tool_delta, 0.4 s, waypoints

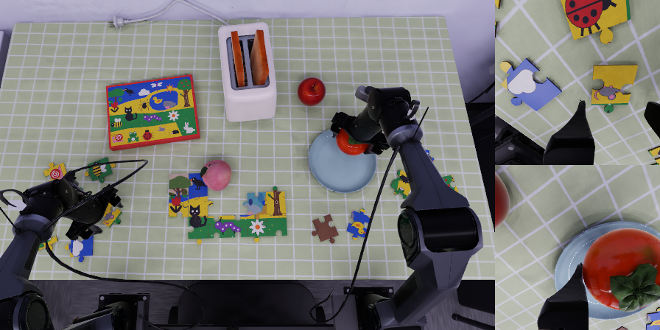R 271 790 268, 0 100 -2, 86 -1 -50, 81. L -350 818 78, 8 99 -6, 60 0 80, 69. Camera 848, 0 97 25, 100 0 0

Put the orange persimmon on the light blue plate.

R499501520500500500490 L503499520500500498501
